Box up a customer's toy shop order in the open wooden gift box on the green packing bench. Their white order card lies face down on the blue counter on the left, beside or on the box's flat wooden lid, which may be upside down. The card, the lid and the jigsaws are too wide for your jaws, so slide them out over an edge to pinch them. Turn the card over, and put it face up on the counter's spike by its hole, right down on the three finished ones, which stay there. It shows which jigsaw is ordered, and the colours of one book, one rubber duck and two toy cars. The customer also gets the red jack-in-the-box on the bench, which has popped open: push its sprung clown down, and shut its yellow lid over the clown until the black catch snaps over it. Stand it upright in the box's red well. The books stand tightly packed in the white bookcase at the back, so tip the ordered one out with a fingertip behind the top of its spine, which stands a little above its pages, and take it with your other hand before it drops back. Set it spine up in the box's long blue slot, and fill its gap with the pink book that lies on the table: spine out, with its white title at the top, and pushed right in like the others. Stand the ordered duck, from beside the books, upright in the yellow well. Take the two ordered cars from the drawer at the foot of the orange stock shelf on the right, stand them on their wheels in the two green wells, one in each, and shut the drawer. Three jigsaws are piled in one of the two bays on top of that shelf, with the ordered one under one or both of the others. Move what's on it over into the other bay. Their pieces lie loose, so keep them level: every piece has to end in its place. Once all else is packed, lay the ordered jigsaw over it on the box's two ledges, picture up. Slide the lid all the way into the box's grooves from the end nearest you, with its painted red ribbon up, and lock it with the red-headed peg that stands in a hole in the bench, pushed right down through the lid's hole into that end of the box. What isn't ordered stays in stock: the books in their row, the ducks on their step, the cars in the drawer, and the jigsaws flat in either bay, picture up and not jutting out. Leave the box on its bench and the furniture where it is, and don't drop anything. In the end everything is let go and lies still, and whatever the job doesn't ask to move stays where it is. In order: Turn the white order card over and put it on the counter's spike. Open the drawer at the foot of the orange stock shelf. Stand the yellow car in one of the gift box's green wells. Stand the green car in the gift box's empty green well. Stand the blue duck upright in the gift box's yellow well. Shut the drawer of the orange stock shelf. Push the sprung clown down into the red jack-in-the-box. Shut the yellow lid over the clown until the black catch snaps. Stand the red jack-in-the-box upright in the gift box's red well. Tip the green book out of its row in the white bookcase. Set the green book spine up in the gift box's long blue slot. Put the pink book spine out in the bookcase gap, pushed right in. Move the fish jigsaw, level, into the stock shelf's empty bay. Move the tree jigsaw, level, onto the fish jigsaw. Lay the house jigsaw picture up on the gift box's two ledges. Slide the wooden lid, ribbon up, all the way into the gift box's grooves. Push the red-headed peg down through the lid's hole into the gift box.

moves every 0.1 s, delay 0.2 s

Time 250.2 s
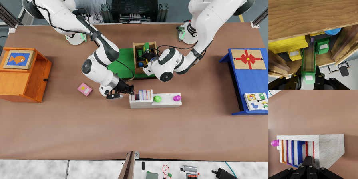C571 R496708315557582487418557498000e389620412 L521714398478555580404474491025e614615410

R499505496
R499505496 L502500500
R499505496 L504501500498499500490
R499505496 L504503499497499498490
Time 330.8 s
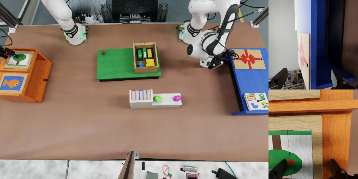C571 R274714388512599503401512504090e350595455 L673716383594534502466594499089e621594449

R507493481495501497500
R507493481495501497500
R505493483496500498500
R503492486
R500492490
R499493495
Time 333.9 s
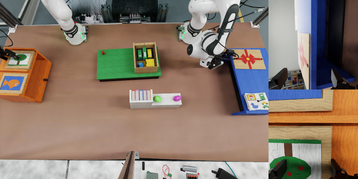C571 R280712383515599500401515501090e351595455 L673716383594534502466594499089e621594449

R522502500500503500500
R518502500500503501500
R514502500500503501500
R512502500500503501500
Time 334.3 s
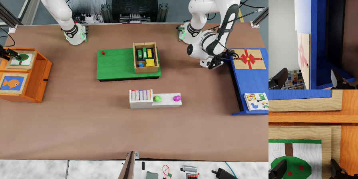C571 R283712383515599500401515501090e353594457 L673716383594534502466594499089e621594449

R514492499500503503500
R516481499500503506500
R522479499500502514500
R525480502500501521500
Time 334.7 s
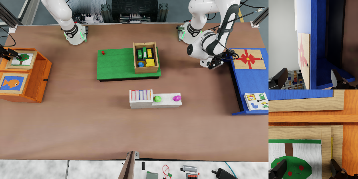C571 R285711382515599500401515502090e354594458 L673716383594534502466594499089e621594449

R526485505501501526500
R528489506501500529500
R526491507501500530500
R524491506500500530500
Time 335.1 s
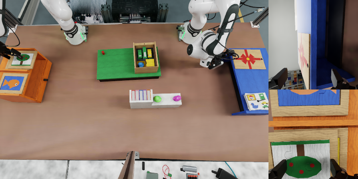C571 R291705380499600501400499504090e363593465 L673716383594534502466594499089e621594449

R523491505500500530500
R521490505500499529500
R519489504500499530500
R517488504499499530500
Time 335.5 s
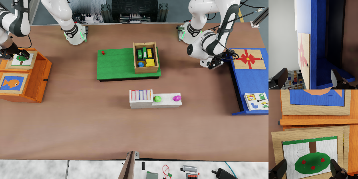C571 R300703381472596503404472504090e376595473 L673716383594534502466594499089e621594449

R516487503499499530500
R515486503499499530500
R515485503499498530500
R515484503500499531500e532515512
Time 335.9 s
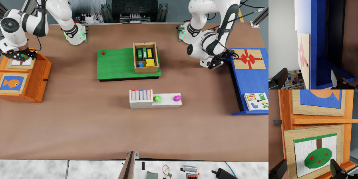C571 R309701380445583504417445503090e388598478 L673716383594534502466594499089e621594449

R513485503500499531500e528513506
R512488501500499530500
R508497499500498530500
R504504498500498529500
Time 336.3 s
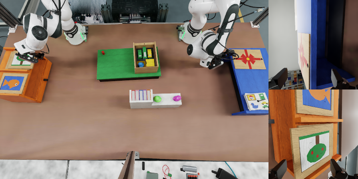C571 R315699381426567505433426502090e396602480 L673716383594534502466594499089e621594449

R502512497500497529500
R502518495500497527500
R504523492501497526500
R506525489501497524500e502502430
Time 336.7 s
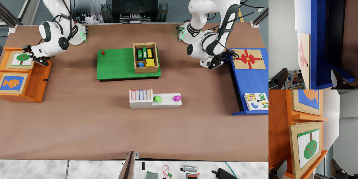C571 R318699383409541506459409501090e403605474 L673716383594534502466594499089e621594449

R508525485501497523500e514515430
R509524482500497520500
R507517481499497514500
R500507481498496510500
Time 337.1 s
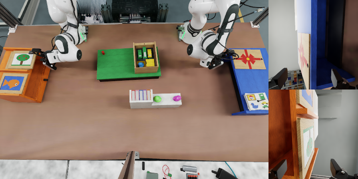C571 R318706386401514507486401498089e409609458 L673716383594534502466594499089e621594449

R495499483498496507500
R493496484498496506500
R494498484498495504500
R494500484498495503500
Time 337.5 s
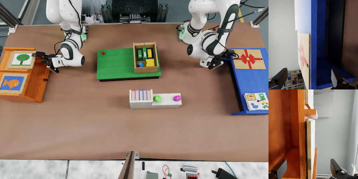C571 R317710385400505509495400497089e413614448 L673716383594534502466594499089e621594449

R493501483498494503500
R493502483498494502500
R495502483498494502500
R498502483498494502500
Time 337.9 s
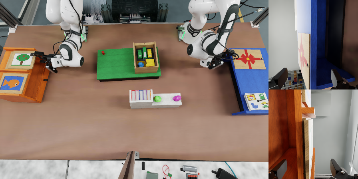C571 R315709385400502510498400497089e415616447 L673716383594534502466594499089e621594449

R500502483498494501500
R501502483498493501500
R501502483498493501500
R501502483498494501500
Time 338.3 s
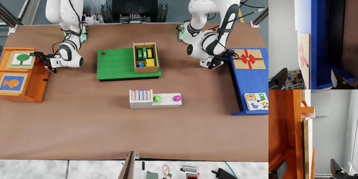C571 R314709386400501510498400497089e416617446 L673716383594534502466594499089e621594449

R501501487498495501500
R501500490499497501500
R500500494
R500500497
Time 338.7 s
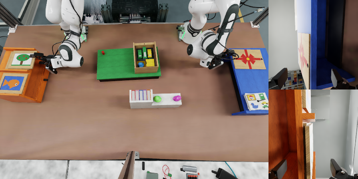C571 R314710383400501505499400498089e417617446 L673716383594534502466594499089e621594449

hold
hold
hold
hold
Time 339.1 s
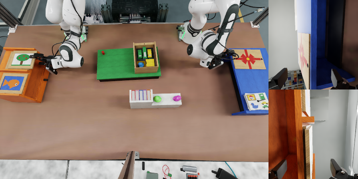C571 R314710381400500504500400499089e417618447 L673716384594534502466594499089e621594449

hold
R515485500500500497500
R529469499499500494500
R522464501500500486500
R512470506502500476500
R495485514504501468500
R482500521507502465500e438460556
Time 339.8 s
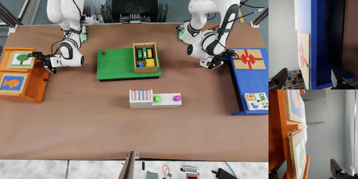C571 R319699377400501502499400505089e414614454 L673716384594534502466594499089e621594449

R477506521508501464500e456477554
R477504517506499465500e471489552
R481501516504499467500
R485498516503499469500
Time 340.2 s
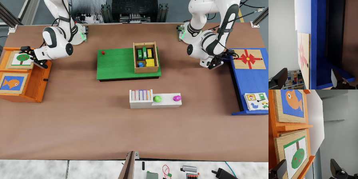C571 R314692377405531503469405505089e399602470 L673716384594534502466594499089e621594449

R487500516503499470500
R487505516502499471500
R487513515502499470500
R487519513503499469500
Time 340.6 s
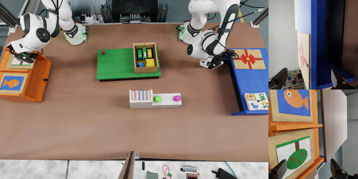C571 R306688378418558502442418505089e393600479 L673716384594534502466594499089e621594449

R488525511503498468500
R489528507503498468500
R489532504503498467500
R490536501503498466500
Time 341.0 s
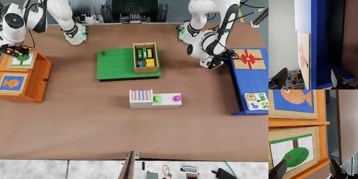C571 R298688381436577500423436506089e388599483 L673716384594534502466594499089e621594449

R489539498504498466500
R488539496504497465500
R488539495504497465500
R488538496504497465500
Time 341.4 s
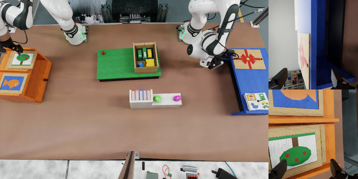C571 R292691383459591497409459507089e379597482 L673716384594534502466594499089e621594449

R489537496505497466500
R490535496504497466500
R494536495504497470500
R499537494504497476500
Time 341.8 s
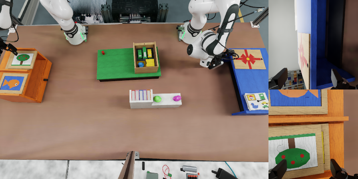C571 R283698384490599496401491506089e366594472 L673716384594534502466594499089e621594449

R504536493504497480500
R510532494504497484500
R513528495503497487500
R515525497502497489500
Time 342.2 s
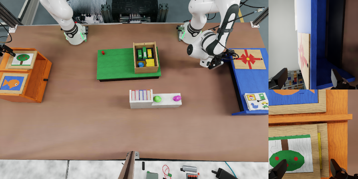C571 R279703383505600497400506506089e357593464 L673716384594534502466594499089e621594449

R516525498502497491500
R516525499502497491500
R516526499502497492500
R516526498502497492500
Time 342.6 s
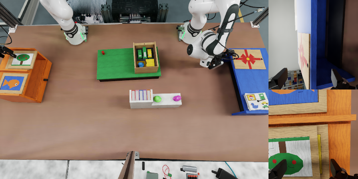C571 R279706383507600497400508506089e355594461 L673716384594534502466594499089e621594449

R515524498501498492500
R515523498501498492500
R514521498501498493500
R514520498501497493500
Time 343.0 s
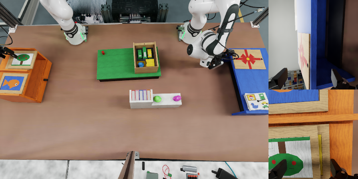C571 R279707383508600498401508506089e354594460 L673716384594534502466594499089e621594449

R514520498501497493500
R512519500501498494500
R509514501501499495500
R505507502
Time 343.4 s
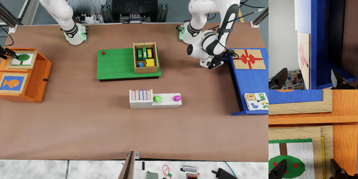C571 R281710382511599498401512504089e353594459 L673716384594534502466594499089e621594449

R503500502
R502498501
R502498501
R506498501
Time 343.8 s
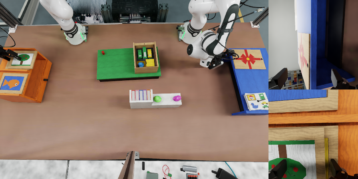C571 R282713382515599499401515504090e352594457 L673716384594534502466594499089e621594449

R510498501
R514498501
R518498501
R518498501
R516498503
R514498504
R513498505
R515487505501501503500
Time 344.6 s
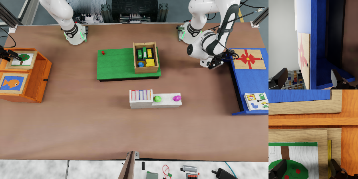C571 R284713381515599499401515503090e352594457 L673716384594534502466594499089e621594449

R518476505501501505500
R523474505501501513500
R523473506501501521500
R524477508501501527500
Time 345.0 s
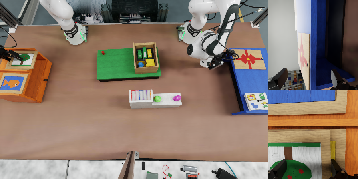C571 R287711380513599499401513503090e355594460 L673716384594534502466594499089e621594449

R525480508501501530500
R525482508500501531500
R522482508500501531500
R519482508499501531500
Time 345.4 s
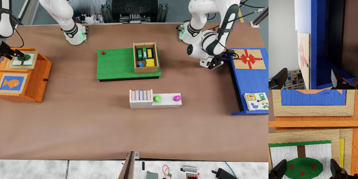C571 R296706380489599502401489503090e365593469 L673716384594534502466594499089e621594449

R516482508499501531500
R514481507499500531500
R512480507499500532500
R511479506499500532500
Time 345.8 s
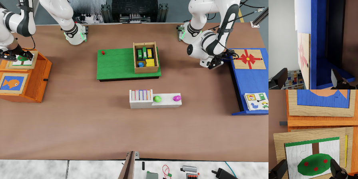C571 R304704380467594503406467502090e374595476 L673716384594534502466594499089e621594449

R510478505499500532500
R510477506499501532500
R509476506499501533500e530512511
R507478505499501533500e526510505
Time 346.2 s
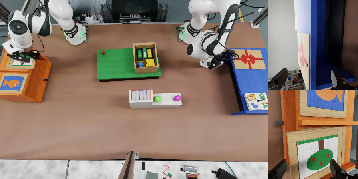C571 R312703380444583503417444501090e383597479 L673716384594534502466594499089e621594449

R506481503499500533500
R503489501499500533500
R500497499499499532500
R498506496499499531500
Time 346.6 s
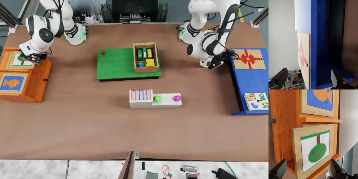C571 R318700382420560505440420500090e389599478 L673716384594534502466594499089e621594449

R498514493499499529500
R500518490499499527500
R503521486499499525500
R505522480498499520500e338509360
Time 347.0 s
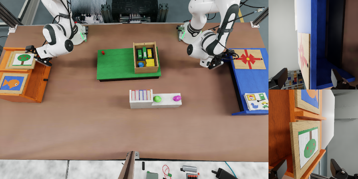C571 R318702386405530506470405498090e388599466 L673716384594534502466594499089e621594449

R506522476496499513500e345519374
R506528475495499513500e361542373
R506532479496499509500e397548395
R501531483497498506500
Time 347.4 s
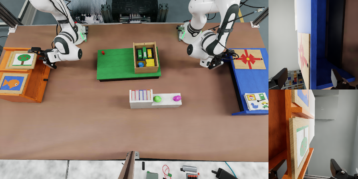C571 R318701386401510506490401496090e369597445 L673716384594534502466594499089e621594449

R497519484496497503500
R493502482494497503500
R491491481493496504500
R490487482493496504500
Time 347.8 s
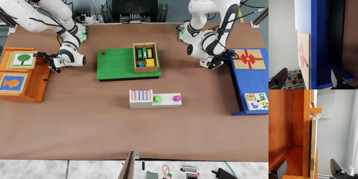C571 R318713386400505508495400493090e346608421 L673716384594534502466594499089e621594449

R489489483493496504500
R489490484493496504500
R491490484493496503500
R494490485493496503500
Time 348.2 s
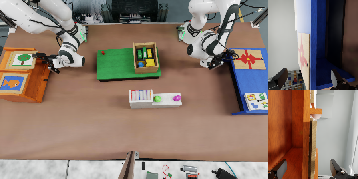C571 R316712385400503508496400493089e345609420 L673716384594534502466594499089e621594449

R496490485493496503500
R496490485493496503500
R496491485493496502500
R496491485493495502500
R497492488495497502500
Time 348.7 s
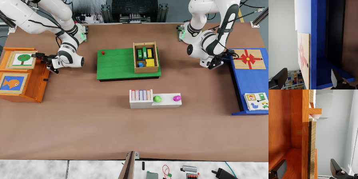C571 R315712385400502508497400494089e344609420 L673716384594534502466594499089e621594449

R497493493496498501500
R498495496
R498497498
R500499500
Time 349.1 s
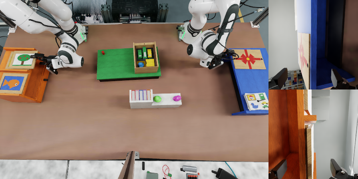C571 R314710382400500505499400499089e344609421 L673716384594534502466594499089e621594449

hold
R502502500
R501502501
R500502501
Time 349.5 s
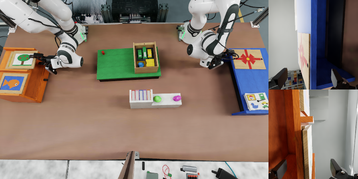C571 R314709381400500504500400500089e345609421 L673716384594534502466594499089e621594449

R500501502
R500501502
hold
hold
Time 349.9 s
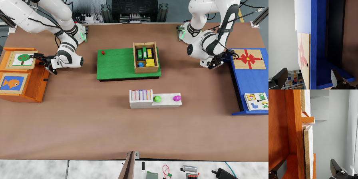C571 R314710381400501504499400500089e345609421 L673716384594534502466594499089e621594449

hold
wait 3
R500499500500500500460
R500499500500500500460
R500499500500500500460
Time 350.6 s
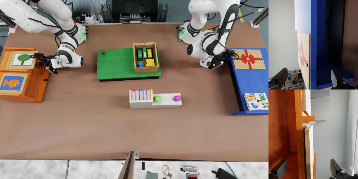C571 R314710382400501504499400499087e345609422 L673716384594534502466594499089e621594449

R500499500501500500460
R500500500501500500460
R500500500501500500460
R500500500501501500471
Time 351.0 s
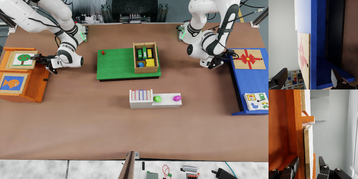C571 R314710381400501504499400499030e345608422 L673716384594534502466594499089e621594449

R500500500500501500486
R500500500500501500491
R500500500500501500491
R500500500500501500491
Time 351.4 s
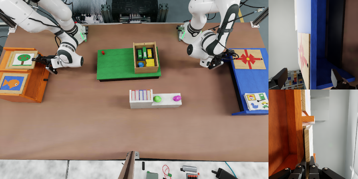C571 R314710381400501504499400499009e345608422 L673716384594534502466594499089e621594449

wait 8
R500491500
R500481501
R500472501
R501465501
R500461498
R500459496
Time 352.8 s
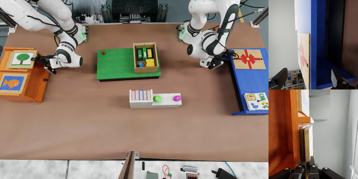C571 R314706381400503506497400498009e347605426 L673716384594534502466594499089e621594449

R499469484500498503491
R498481473500499503491
R498493467
R497501456e476520466
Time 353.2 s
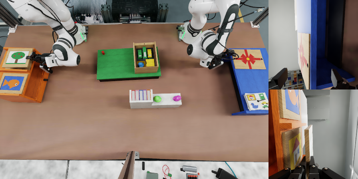C571 R314697378400502506498400499009e353601433 L673716384594534502466594499089e621594449

R497507449e472527458
R498511449501500500491
R499513448
R500513447501501501491
